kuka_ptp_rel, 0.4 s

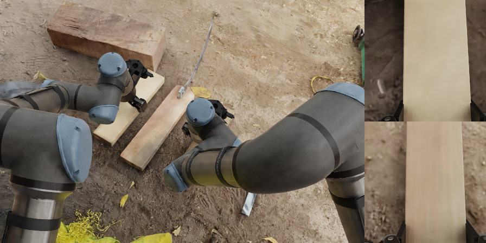R joints -53 -136 -104 -24 75 69, 619 -179 23, 23 -16 -96, -55 -84 1, 68. L joints -102 -152 -71 -33 85 20, 777 69 20, 23 -13 -96, -54 -84 -1, 75. Camera -18 -7 1160, 54 -8 -84, -4 -100 7

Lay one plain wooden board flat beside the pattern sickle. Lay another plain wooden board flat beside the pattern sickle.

R: PTP_REL {A1 0.19, A2 -0.24, A3 -0.13, A4 0.32, A5 -0.02, A6 0.19}
R: GRIP(27.5)
L: PTP_REL {A1 -0.04, A2 -0.28, A3 -0.06, A4 0.20, A5 0.06, A6 -0.06}
L: GRIP(34.5)
